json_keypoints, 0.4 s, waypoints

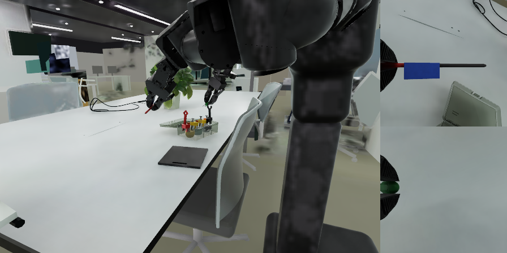R 452 -289 103, 44 -10 -89, -83 33 -45, 16. L 519 175 157, 60 -43 -67, -80 -24 -55, 6. Camera 89 833 297, 38 -89 -28, -92 -39 -1
{"right": {"points": [399.2, -277.0, 209.9, 467.0, -295.2, 110.9, 436.7, -283.4, 94.6]}, "left": {"points": [446.6, 227.1, 237.8, 508.3, 172.0, 149.9, 528.8, 178.2, 164.2]}}

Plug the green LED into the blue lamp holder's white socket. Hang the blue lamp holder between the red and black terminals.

{"right": {"points": [417.4, -228.2, 232.0, 477.3, -238.6, 128.0, 459.0, -241.3, 119.8]}, "left": {"points": [456.6, 130.8, 238.8, 507.6, 62.1, 154.1, 521.9, 58.9, 167.6]}}
